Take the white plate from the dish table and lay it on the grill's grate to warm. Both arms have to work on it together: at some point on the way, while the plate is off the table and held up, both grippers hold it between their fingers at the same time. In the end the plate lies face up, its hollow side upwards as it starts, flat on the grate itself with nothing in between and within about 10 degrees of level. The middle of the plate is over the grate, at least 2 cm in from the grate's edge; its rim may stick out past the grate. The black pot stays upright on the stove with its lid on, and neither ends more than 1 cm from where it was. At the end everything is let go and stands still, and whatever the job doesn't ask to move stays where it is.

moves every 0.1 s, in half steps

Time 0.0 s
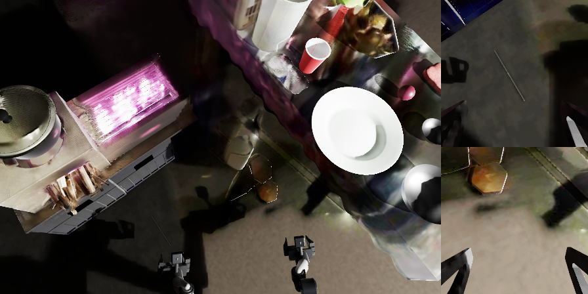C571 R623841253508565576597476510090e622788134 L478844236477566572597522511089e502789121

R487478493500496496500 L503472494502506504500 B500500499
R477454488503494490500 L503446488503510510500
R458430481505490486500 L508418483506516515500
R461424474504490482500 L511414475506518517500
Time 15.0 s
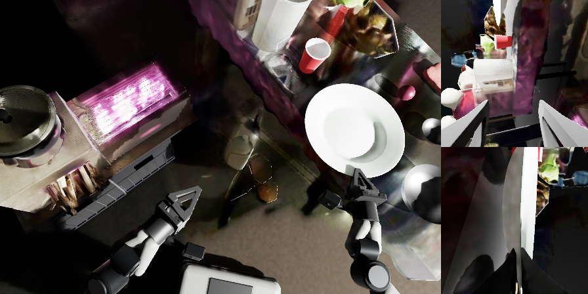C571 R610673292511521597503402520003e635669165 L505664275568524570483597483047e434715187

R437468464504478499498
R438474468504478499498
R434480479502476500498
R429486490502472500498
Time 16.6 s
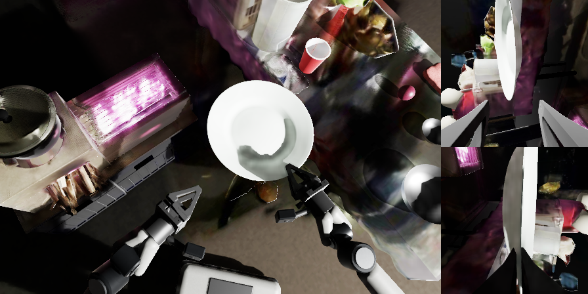C571 R561671294447517583491402515003e634675180 L505664275568524570483597483047e434715187

R458500515500484502498
R466502513500486500498
R477500509502490500498
R481498508500492502498
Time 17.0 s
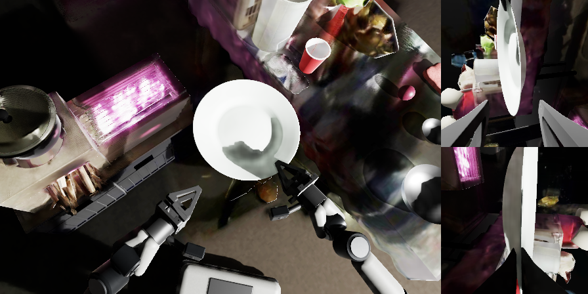C571 R555672296439517578490401514003e633678186 L505664275568524570483597483047e434715187

R483498508500494502498
R483498508500494502498
R485500505500494500498
R485500505500494500498
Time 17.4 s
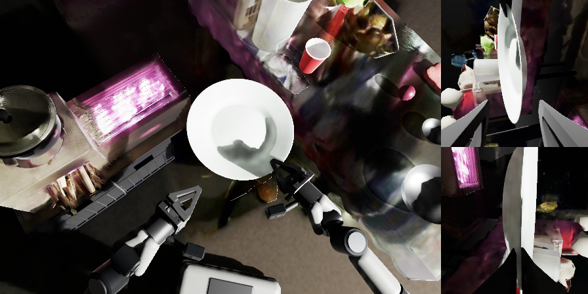C571 R552672297437517575490401513003e632679188 L505664275568524570483597483047e434715187

R485498505500494500498
R489498504
R495496503
R498496502
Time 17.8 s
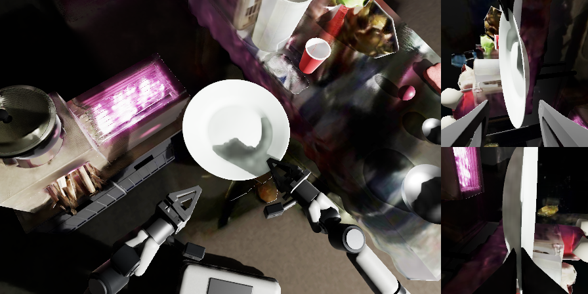C571 R550673297435517574489402513003e631680190 L505664275568524570483597483047e434715187

hold
hold
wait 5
L496508521502502500500
L492518542505502497500
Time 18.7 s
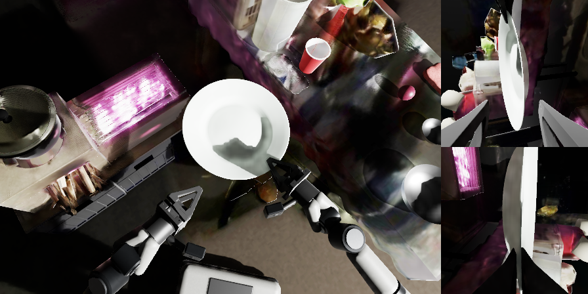C571 R550672297435517574489401513003e631680190 L505664276569523569483597485047e434715188

L487526564507500494500
L484528569509498494500
L491514545505498497500
L502512540504500499495
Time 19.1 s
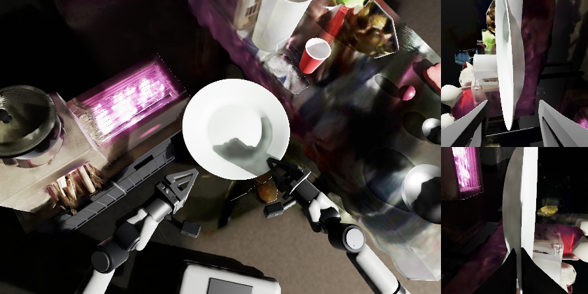C571 R550672297435517574489401513003e631680190 L503669288569517570487598489045e434713191

L509512551506500499495
L519514553504500499492
L531512543502500502495
L533502532502500502493
